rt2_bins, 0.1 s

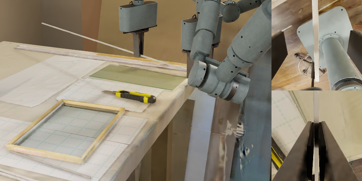R 599 -130 117, 1 -1 -100, -43 -90 0, 5. L 344 -10 116, 0 0 -100, -43 -90 0, 70. Camera 56 1224 573, 35 -85 -38, -93 -38 0

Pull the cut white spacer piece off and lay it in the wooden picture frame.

0 128 128 128 128 128 128 255 128 128 128 128 128 128 172
